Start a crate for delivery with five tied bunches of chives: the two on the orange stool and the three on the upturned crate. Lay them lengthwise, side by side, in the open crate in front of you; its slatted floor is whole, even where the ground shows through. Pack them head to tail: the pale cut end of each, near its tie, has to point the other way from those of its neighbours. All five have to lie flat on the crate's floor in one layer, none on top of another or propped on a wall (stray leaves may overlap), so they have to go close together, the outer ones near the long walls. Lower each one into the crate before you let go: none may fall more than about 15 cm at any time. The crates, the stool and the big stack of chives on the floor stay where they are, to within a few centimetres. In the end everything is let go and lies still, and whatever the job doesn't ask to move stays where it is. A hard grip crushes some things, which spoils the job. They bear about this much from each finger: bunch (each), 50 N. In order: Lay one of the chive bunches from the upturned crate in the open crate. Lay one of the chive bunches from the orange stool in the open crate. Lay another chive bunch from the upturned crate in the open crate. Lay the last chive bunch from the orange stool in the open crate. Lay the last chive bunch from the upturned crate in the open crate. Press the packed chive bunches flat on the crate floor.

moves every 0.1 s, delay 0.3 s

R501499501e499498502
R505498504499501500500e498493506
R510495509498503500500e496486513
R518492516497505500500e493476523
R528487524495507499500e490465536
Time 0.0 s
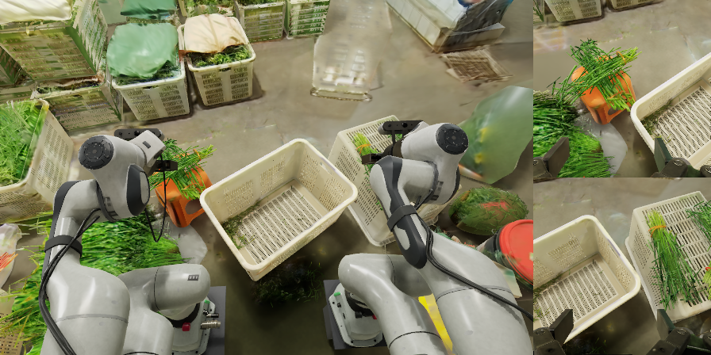C557 R597689387498587550600498506088e586644234 L416687376497586551600500505087e440646224

R537485532494510499500e488456549
R544486540492511499500e489449563
R550489548491513499500e491446575
R555493554490513499500e494446587
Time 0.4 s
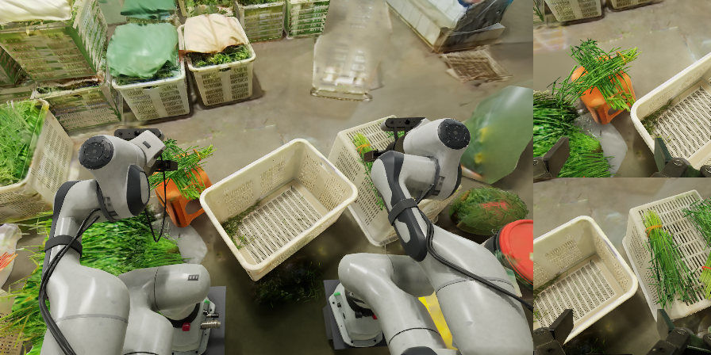C557 R600688389500587549600498503088e585641238 L416687376497586551600500505087e440646224

R560498560489514500500e499449597
R564505564488514500500e504455605
R569513567488515501500e512463611
R572522568488514502500e519473615
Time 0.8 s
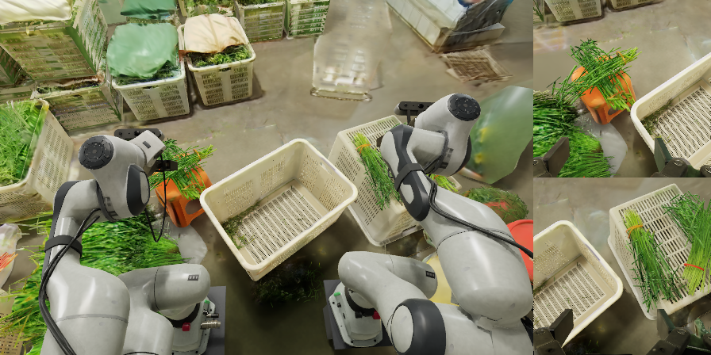C557 R613685400505590543600497493088e582629254 L416687376497586551600500505087e440646224

R576531568489514503500e527484616
R578540565490514504500e535496614
R580548562490514504500e542507609
R580556557491514505500e548518603
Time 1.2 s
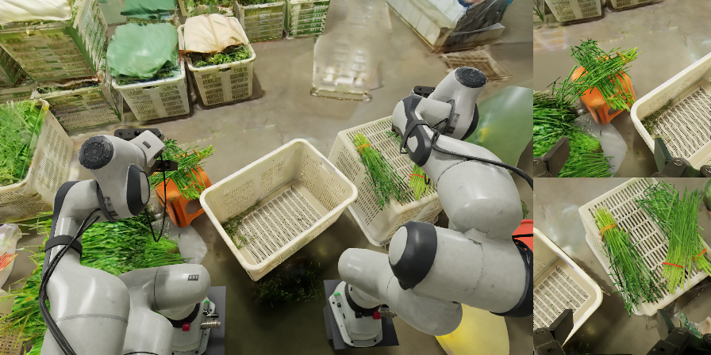C557 R633690416511594531598495480088e585618282 L416687376497586551600500505087e440646224

R578562551492513506500e552528596
R576567544493513506500e554536586
R572569537494512506500e555542576
R566569531495511507500e554546565
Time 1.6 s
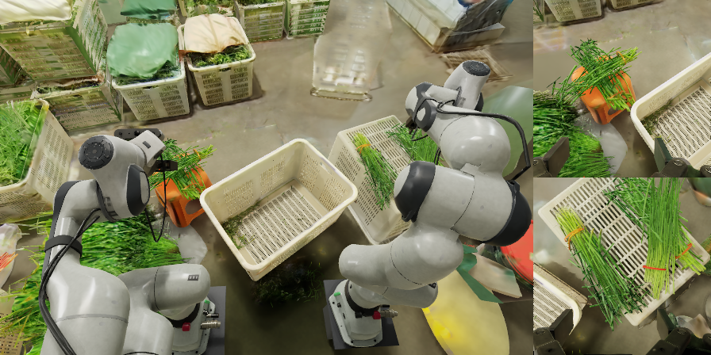C557 R656706430512597520595495468088e595619311 L416687376497586551600500505087e440646224

R559566525496511507500e551548554
R552561520497510506500e547547545
R544554516498509506500e541544535
R534544513499507506500e534539527
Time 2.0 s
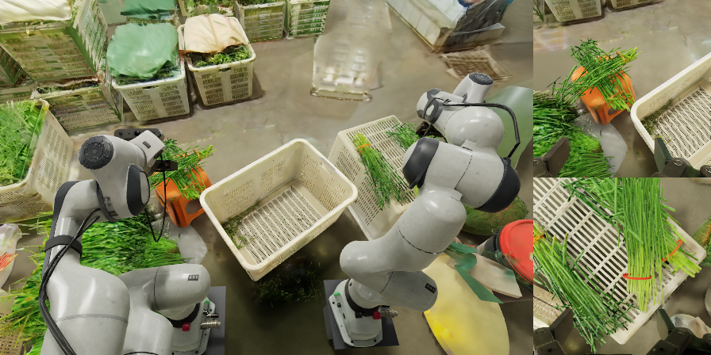C557 R677729438509599510591496459088e609629332 L416687376497586551600500505087e440646224

R525533511500506505500e527532519
R516519510500505504500e519523512
R507506510501503503500e511514507
R502497509501503503500
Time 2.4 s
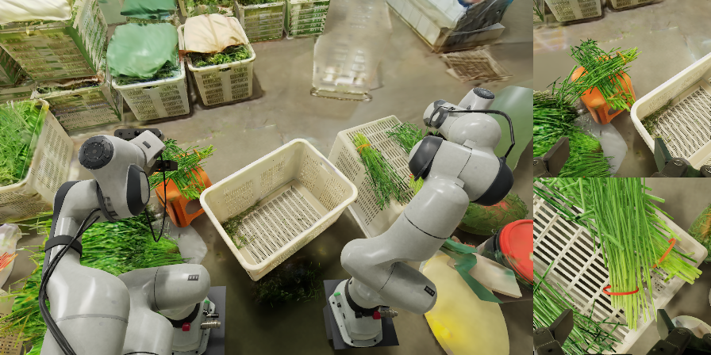C557 R690746439507600506588497453088e619640343 L416687376497586551600500505087e440646224

R499493508501502502500
R498493506501502503500
R497495505501502503500
R497496504501502503500
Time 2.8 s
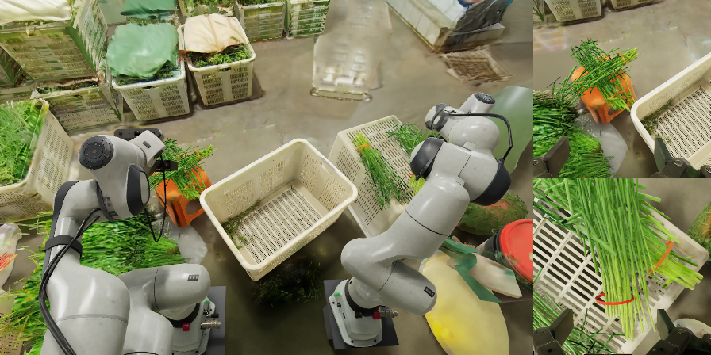C557 R694752441506600505587498451088e623645346 L416687376497586551600500505087e440646224

R498497504
R500498503
hold
hold
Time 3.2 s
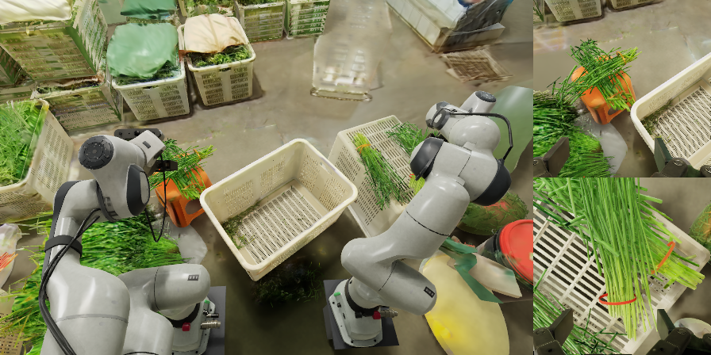C557 R693751442504600506587499450088e623645346 L416687376497586551600500505087e440646224

R500502500
hold
hold
hold
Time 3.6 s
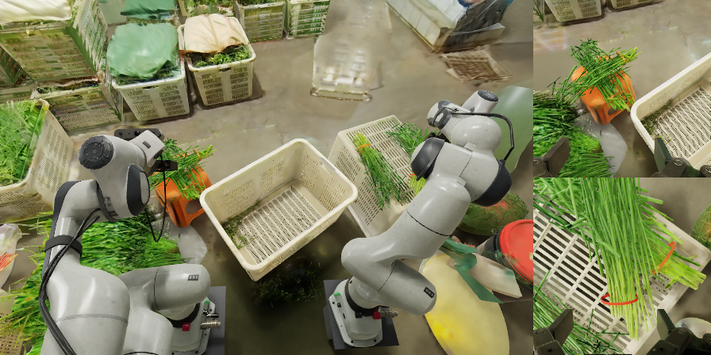C557 R694750442503600506586501449088e623645345 L416687376497586551600500505087e440646224

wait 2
R505510510503499498500
R509521520506498496500
R512530527508497495500
R513538531509496494500
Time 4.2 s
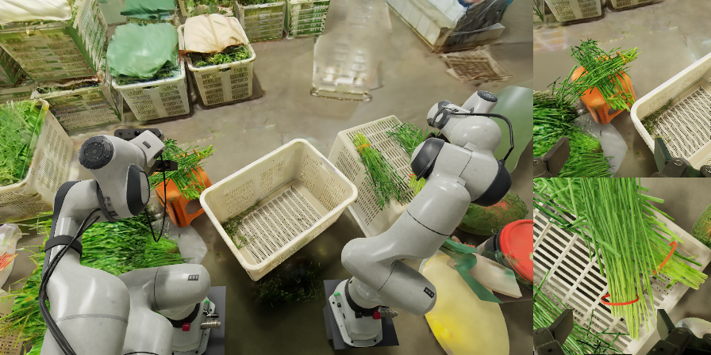C557 R693751442503600506586501449088e624646346 L416687376497586551600500505087e440646224

R514541532509496494500
R515539533510495494500
R514540529508495495500
R512542525507495495500
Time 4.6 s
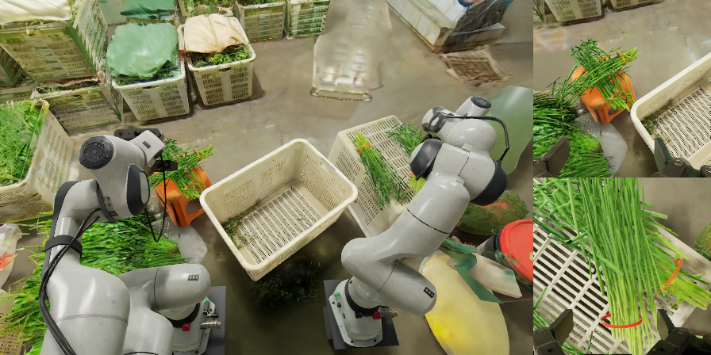C557 R696758449507599514587500450088e625650348 L416687376497586551600500505087e440646224

R510535519505496497500
R507538513504496498500
R506540509503497498500
R505530506502497498500
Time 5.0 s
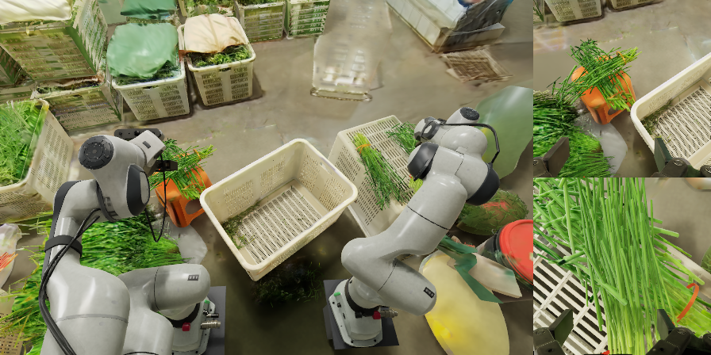C557 R698769456511597521587500452088e628657352 L416687376497586551600500505087e440646224

R503527505501497499500
R503523505501497499500
R503517505501497499500
R502513505502497498500
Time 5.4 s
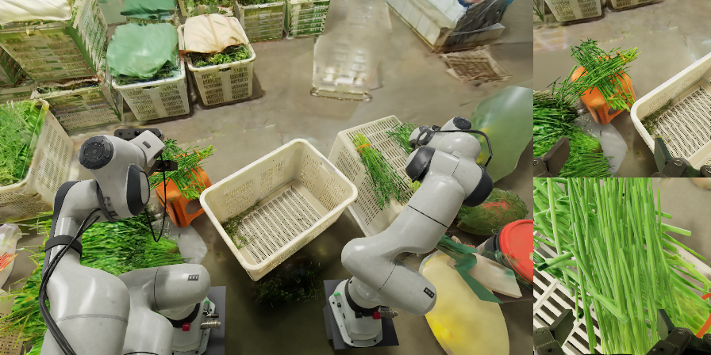C557 R700782458512597523588501452088e631665356 L416687376497586551600500505087e440646224

R502508504502497498500
R501504504501497499500
R501501503501497499500
R501499503501497499500
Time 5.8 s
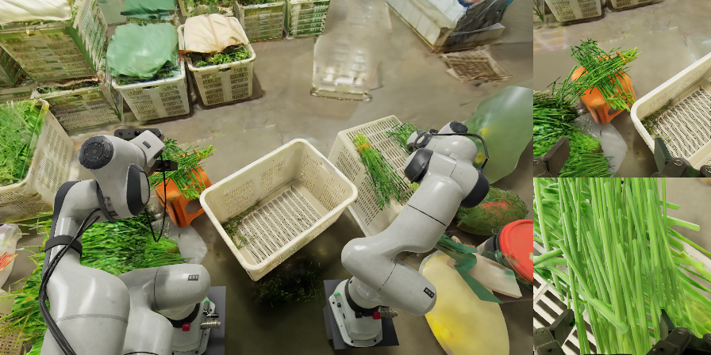C557 R700787458512597523588501452088e632669357 L416687376497586551600500505087e440646224

R500499502501497499460
R500500502501497499460
R500500502501497499460
R500501501500498499460
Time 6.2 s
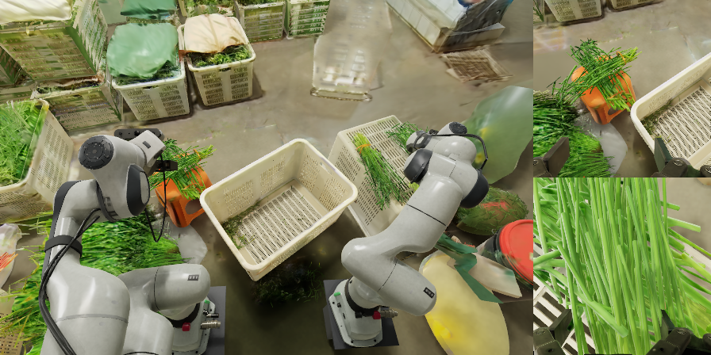C557 R700788459512596523588501452088e632670357 L416687376497586551600500505087e440646224

R499502501500498499460
R499503501500498499460
R499503501500499499460
R499503501500499499460
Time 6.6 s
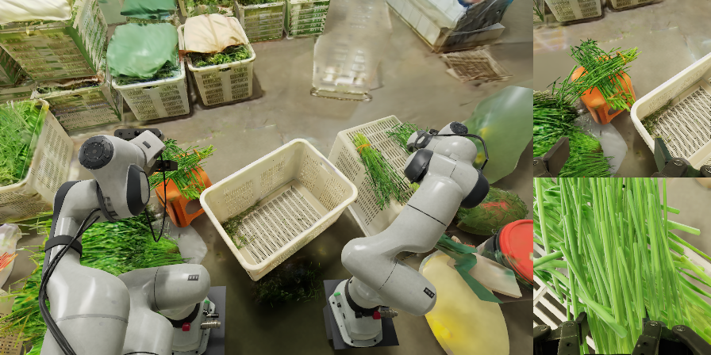C557 R701787459512596524588501453053e632670357 L416687376497586551600500505087e440646224

R499503501
R499502501
R499502501
R499502501
R499502501
R499502501
R499502501
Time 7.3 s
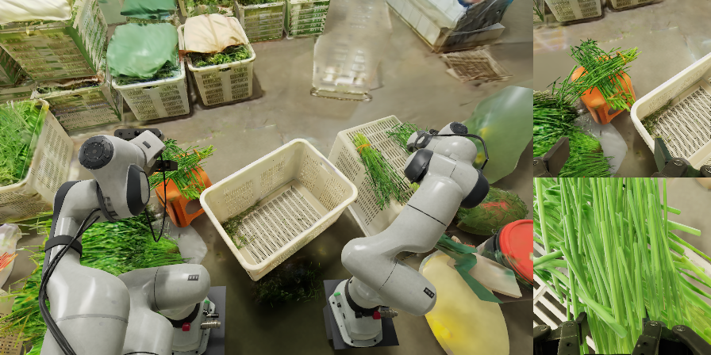C557 R701787459512596524589500454053e632669357 L416687376497586551600500505087e440646224

R499502501
R499485501
R499468501
R485451499500492500490
R471435497499485500490
R454428492498479501490
R459439486498484501490
R453444479497483501490
R458459475497486501490
R461471475496488501490
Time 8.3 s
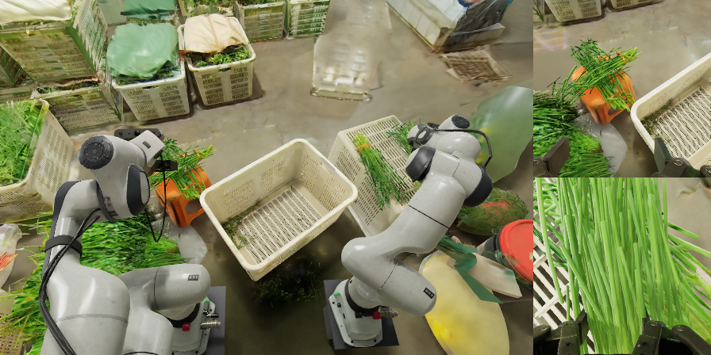C557 R694777463509596527595500468053e630664355 L416687376497586551600500505087e440646224

R467478476497491500490
R474481478497494500490
R480481481498495500490
R485480483498497499490
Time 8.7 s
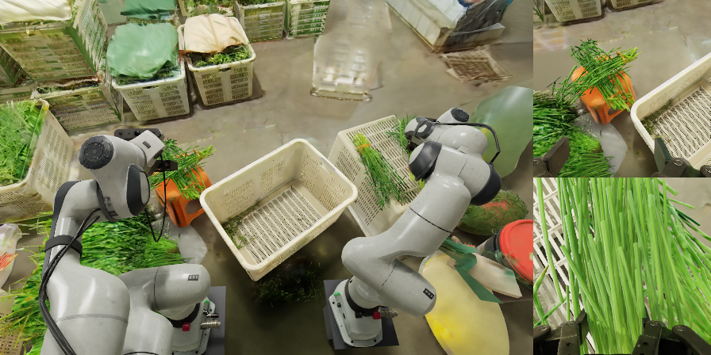C557 R683769461504596527599501483053e627654351 L416687376497586551600500505087e440646224

R488479484499498499490
R489479485499498498490
R489479485499498498490
R489479485499498498490
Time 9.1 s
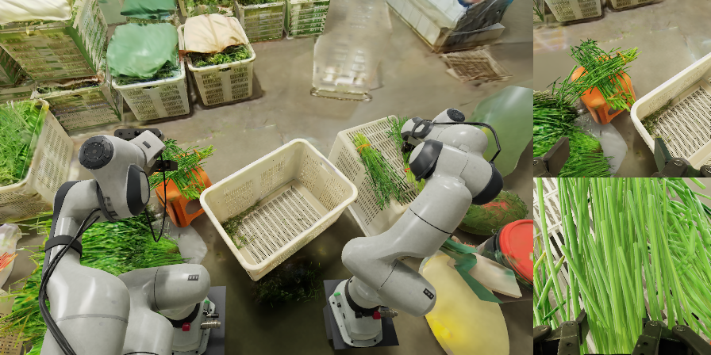C557 R677770460501597526599502490053e626652350 L416687376497586551600500505087e440646224

R492479485
R495479486
R498479486
R499479487
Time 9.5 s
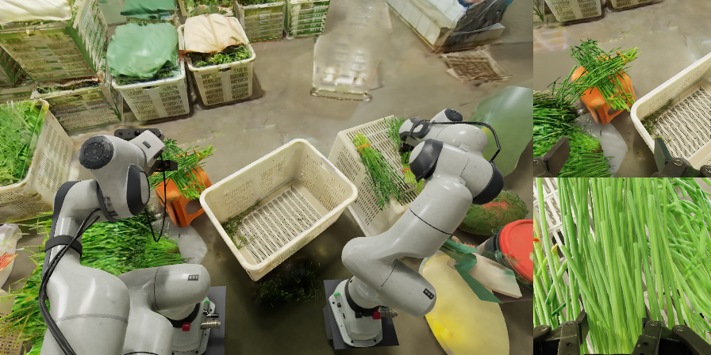C557 R674769459500597526600502493053e625650349 L416687376497586551600500505087e440646224

R500479487
R500480487
R500480488
R500483490
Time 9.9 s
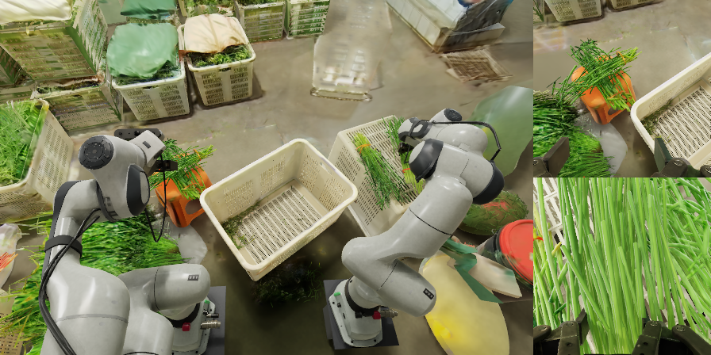C557 R673769459500597526600502493053e625650349 L416687376497586551600500505087e440646224

R499487494
R499493498
hold
R500503502
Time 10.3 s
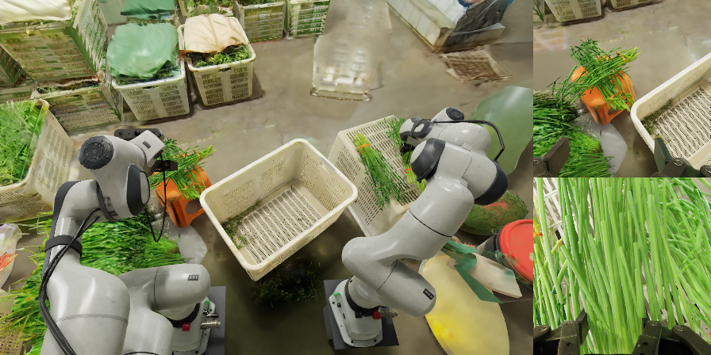C557 R673765456502597525600500494053e624646346 L416687376497586551600500505087e440646224

R501504503
R502504503
R502503503
R502503503
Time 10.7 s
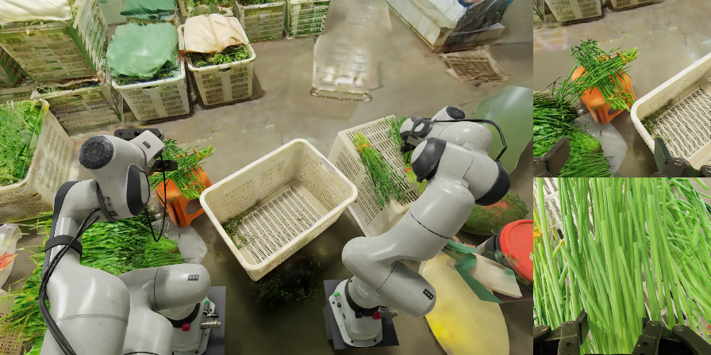C557 R672763455502597525600500493053e623644345 L416687376497586551600500505087e440646224

R488503502500495501490 L496510510498504500500
R474503500500491501490 L493520521496508500500
R461502499499487500490 L489529531494511500500
R464501497500488500490 L490527531494510500500
R462498494500487499490 L490529535493511500500
R461494491500486499490 L488527537493512501500
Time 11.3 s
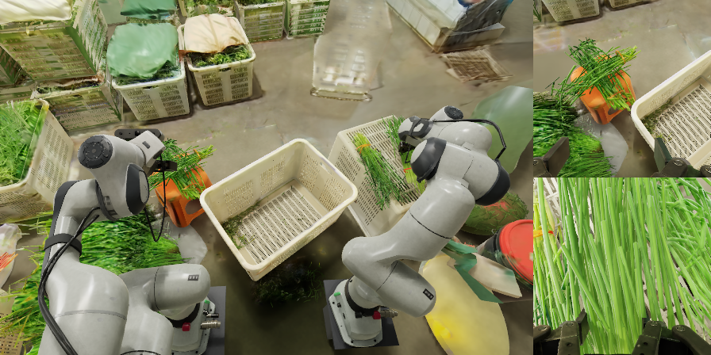C557 R671764455501597525600500494053e623644345 L416688377498586551600500504087e440645225

R457492488500484498490 L486527541493513502500
R464491489500487498490 L487520535494510502500
R462491488501487498490 L486522536494511502500
R461492488501486498490 L486524538494512503500
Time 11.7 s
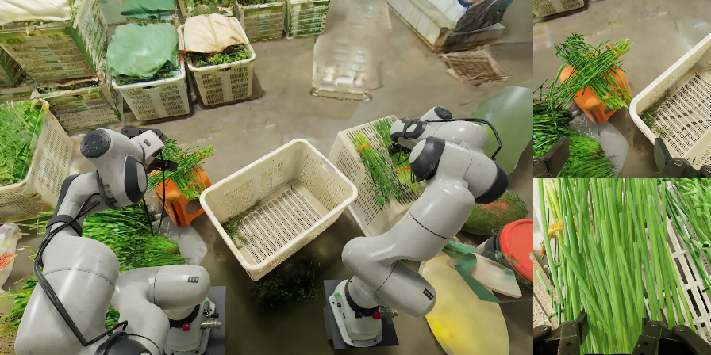C557 R658766456496597523600502508053e621643345 L413699385504589545600499492087e434634237

R457492488501484498490 L485526540494513503500
R465493489501487498490 L487522535495510502500
R463492489501487498490 L487523537494511502500
R462492489501486498490 L487524539494511502500
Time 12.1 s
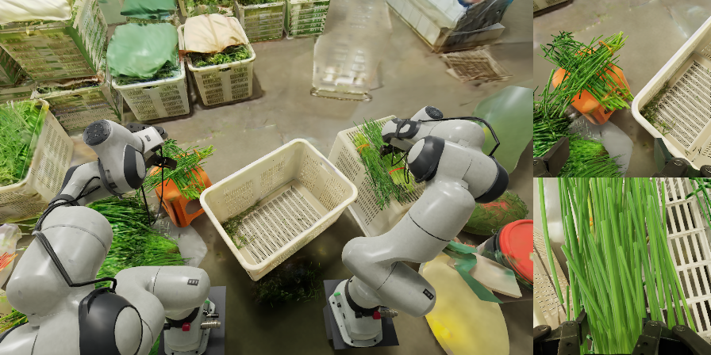C557 R646766454493597522598502520053e618640343 L410706393508591540598499481087e428625251

R458493489501485498490 L487527542494513502500
R466493490501487498490 L489522537496510501500
R464493490501487497490 L488524538496510502500
R461493489501486497490 L488525539495511502500
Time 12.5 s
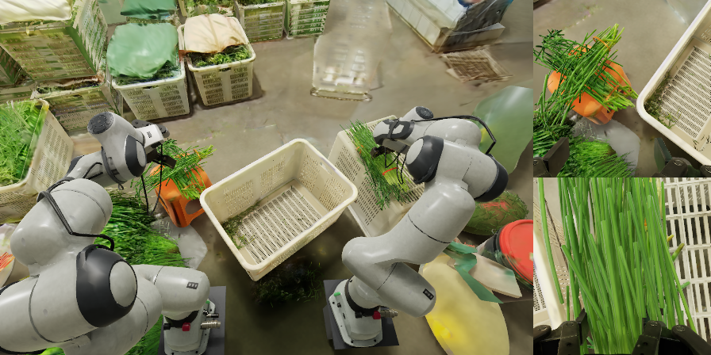C557 R634766452490597521595503532053e616638342 L406714401510594533596500471087e425620266

R456493489501484497490 L487527541495512502500
R465492491501488498490 L490520534496509502500
R464492491501487497490 L489522534496509503500
R463492491501486497490 L490522534496510503500
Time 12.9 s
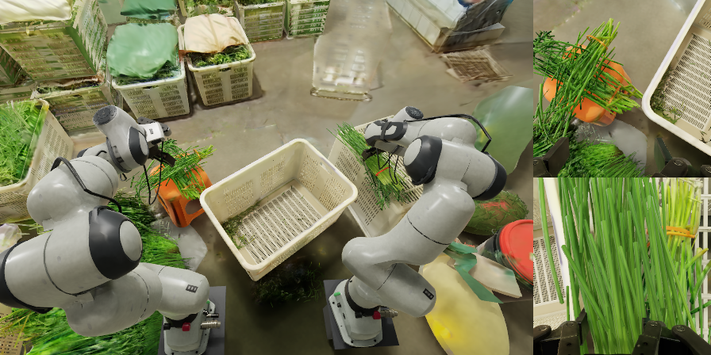C557 R623766450488597519590503544053e613636341 L403722409512596527592500461087e424617281

R458493490501484497490 L489524537495511502500
R467493491501488498490 L490518530496508501500
R465493490501487498490 L490520530495508502500
R464492490501486498490 L491520530495509502500
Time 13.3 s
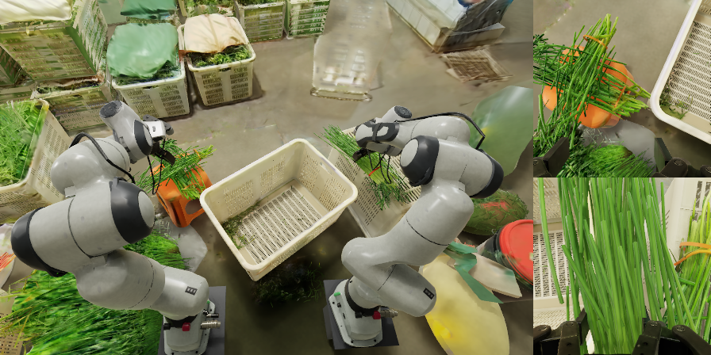C557 R611765449486598517584502555053e610635341 L400729417511597523588501453087e426618296

R459492490501484497490 L491522532495511502500
R468492491501488498490 L492516526496508501500
R465493490501488498490 L491518527496508502500
R463493490501486498490 L490518527496508502500
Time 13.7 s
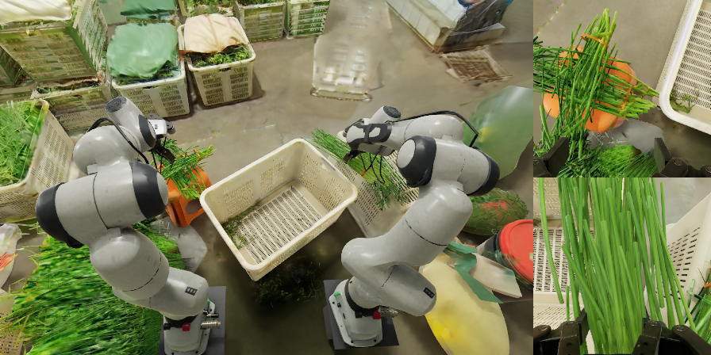C557 R600765447484598515576502565053e608634341 L397736424510598518584501446087e428620309

R459493489501484497490 L489520529496509502500
R468493491501488497490 L491515524497507501500
R465492490501487497490 L492516524497507500500
R464492490501486498490 L493517524497507500500
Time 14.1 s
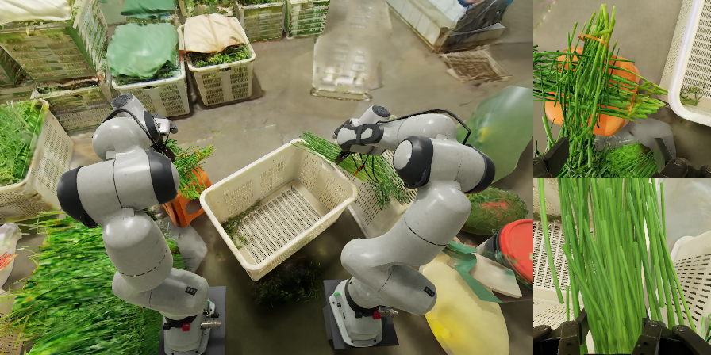C557 R588765446483598513568502573053e605633341 L395741430508599513579501439087e430624320

R459492489500484498490 L492518526497508500500
R469493490500488498490 L494513522498507500500
R467493491500487497490 L494514523498507500500
R465494491500486497490 L494514523498507500500
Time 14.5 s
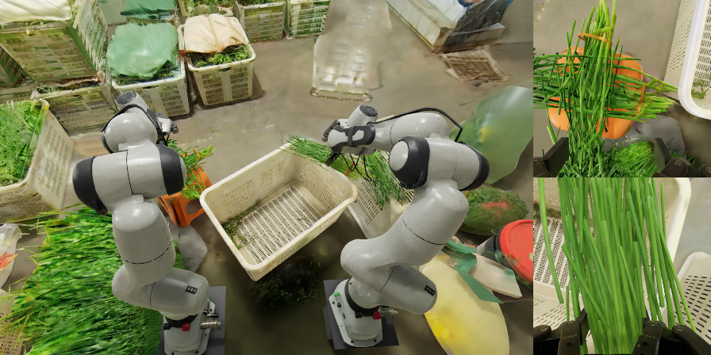C557 R576765444482598511558501581053e603633342 L393746435507599510575501434087e431628328

R459494491500484498490 L494515524497507500500
R467494493500488498490 L495512520498505500500
R465494494501487499490 L495512520498505500500
R463495495501486499490 L495513520498506500500
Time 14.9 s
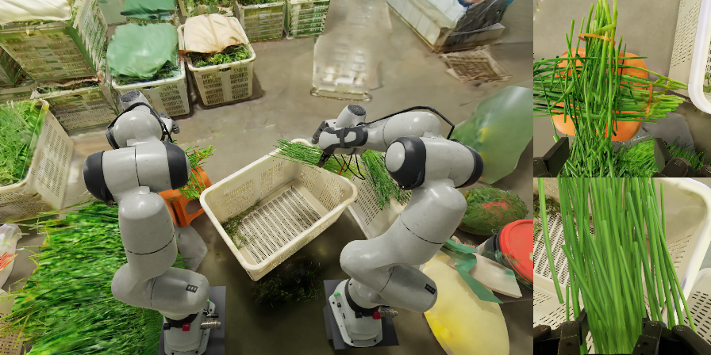C557 R566765442482598509548501588053e600633342 L391751440505600507571501429087e431633335

R458495495500484499490 L495513521498507500500
R466496496500488499490 L496510517498505500500
R463496498500487499490 L495510517498505500500
R460497500500486499490 L495510517498505500500
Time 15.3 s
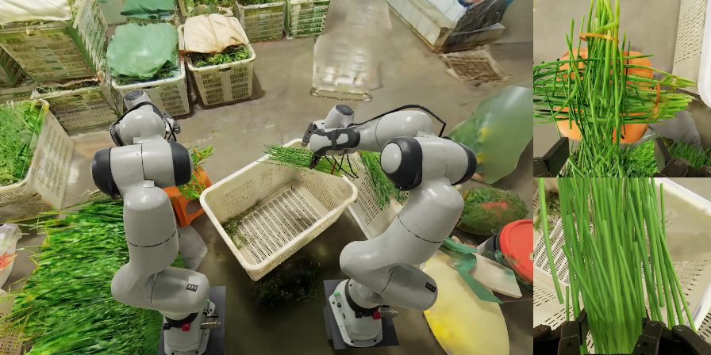C557 R555764440482598507537501593053e597633343 L389755444504600505567501426087e431637340

R454497500500484500490 L495510518498506500500
R462498502500487501490 L495508515499505500500
R459500502500487501490 L495508514498504500500
R458501503499486501490 L495508513498504500500
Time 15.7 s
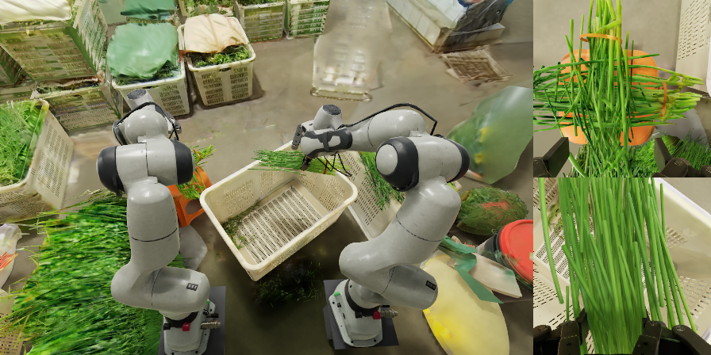C557 R544763437483598505525500597053e594633343 L388758448503600503564501423087e431641345

R452502502499484501490 L495508514498505500500
R460502503499487501490 L496506512499504500500
R457503503499486501490 L495506512499504501500
R455505503499484501490 L495506511498504501500
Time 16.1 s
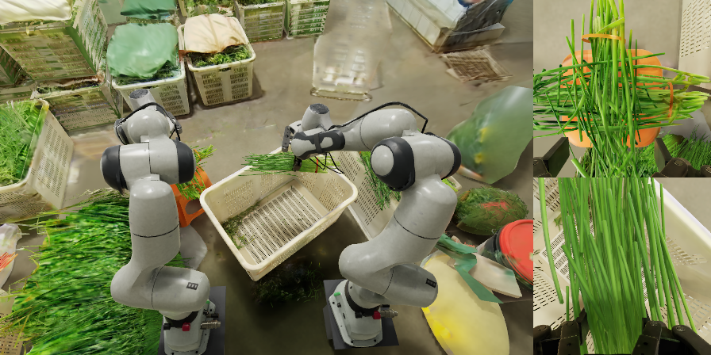C557 R534763435484599503513499599053e591634345 L387761451502600502562501422087e430644348

R450507502499482501490 L495505511498505501500
R447514502500480501490 L495505511498504501500
R447522502500479501490 L494505510498504501500
R454525502500481501490 L494504508498504501500
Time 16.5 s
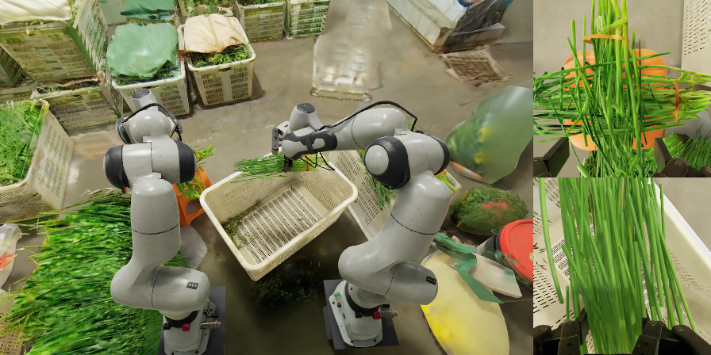C557 R523763434485599501500499600053e588636349 L386763453501600502560501420087e430647350

R463534504501481502490 L495503507498504501500
R470541507503481502490 L495502506499503501500
R476544509505481502490 L496501505499503500500
R480548509506482503490 L496500504
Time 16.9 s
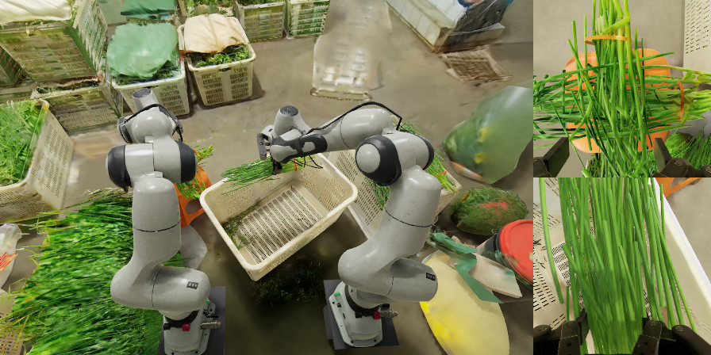C557 R509768432485599499482498598053e584641354 L386764455501600501558501419087e430649352

R483551509506483503490 L496499503
R485553508506483503490 L496499503
R488540507504487503490 L497499503
R488541507504487503490 L497499502
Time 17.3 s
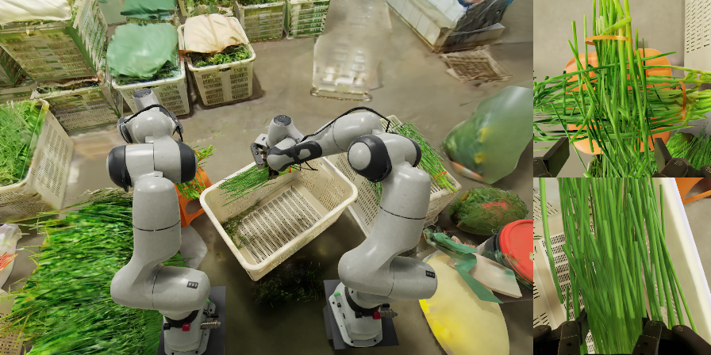C557 R504779433485599501465494594053e582649360 L386765456501600501558501418087e429650352

R488542508505487503490 L497500502
R488547509506485503490 L498501501
R489539507504488503490
R487542507505490504490
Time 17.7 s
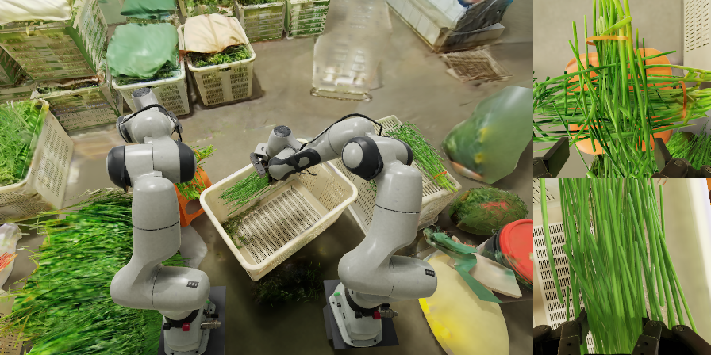C557 R503792434482598503454489588053e581657366 L385765456501600501556500417087e429651353

R487544509506492504490
R486549510508492505490
R488541507506494504490
R486543508507495505490
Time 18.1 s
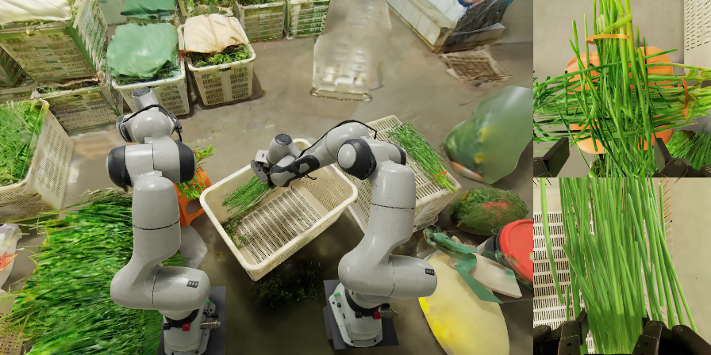C557 R502803435479598505446484583053e580665370 L385765457501600500556500417087e428652353

R485544510508496505490
R485548513510497506490
R487540509508498505490
R487543508507499505490
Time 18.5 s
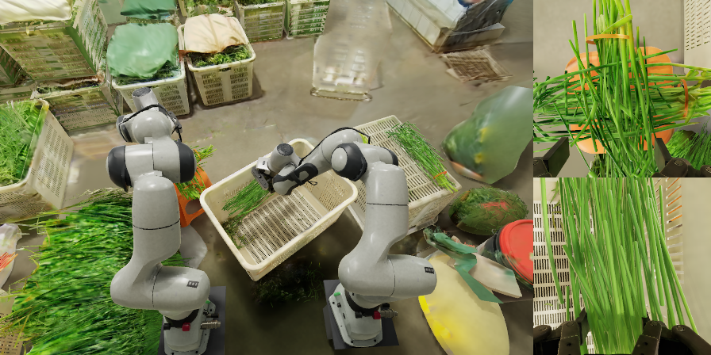C557 R501814437475596510444477579053e578674373 L385765457501600500556500417087e428652353

R487545508507499505490
R487548510508499505490
R489540508507499504490
R490543505505499502490
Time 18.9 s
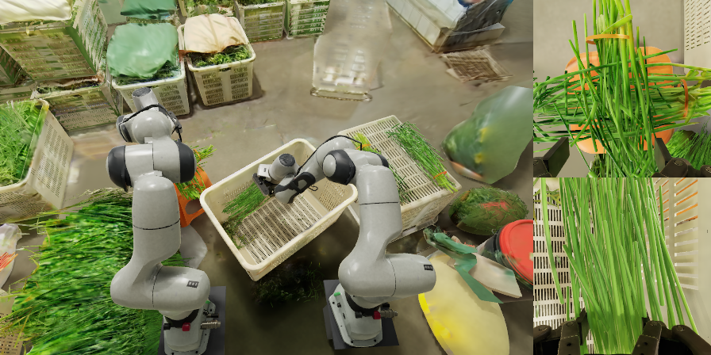C557 R499825439470594517444468577053e574684375 L385765457501600500556500417087e428652353

R490545504503499501490
R491549504
R492539504503499501490
R493543503503499501490
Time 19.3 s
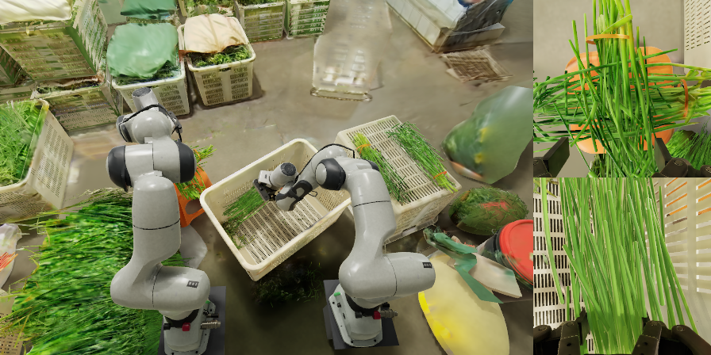C557 R498837441467592520445463575053e571695376 L385765457501600500556500417087e428652353

R494546502503498500490
R494549502503497500490
R494542501503497500490
R493540501503497500490
